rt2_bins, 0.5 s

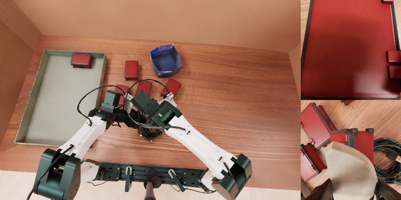R 271 14 181, 36 6 -93, -70 -64 -31, 45. L 254 61 109, 10 -80 -59, -49 -56 67, 72. Camera 74 20 893, 33 1 -94, 7 -100 1

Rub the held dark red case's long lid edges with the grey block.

0 159 89 128 129 129 94 255 129 129 127 132 114 119 168
